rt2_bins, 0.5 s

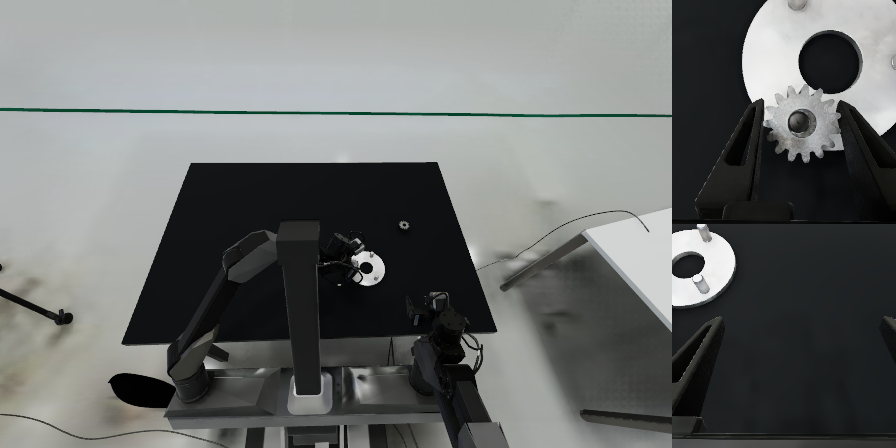R 144 -339 133, 89 -3 -45, -3 -100 2, 94. L 303 -141 47, 37 -55 -75, -83 -56 -1, 42. Camera -128 -49 930, 56 -3 -82, -3 -100 2

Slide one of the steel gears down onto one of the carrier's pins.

0 128 128 128 128 128 128 0 127 128 116 128 128 128 177
